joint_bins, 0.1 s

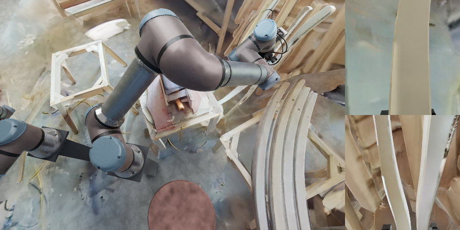R joints 38 -39 74 -156 -85 -180, 663 -816 537, 38 -34 -86, -75 -66 -7, 42. L joints 166 -2 63 -146 -108 -113, 110 910 85, 27 -15 -95, 16 -97 20, 41. Camera -30 -523 1264, 36 17 -92, 21 -97 -10

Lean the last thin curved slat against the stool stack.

133 122 131 142 131 121 163 128 121 133 130 128 128 3
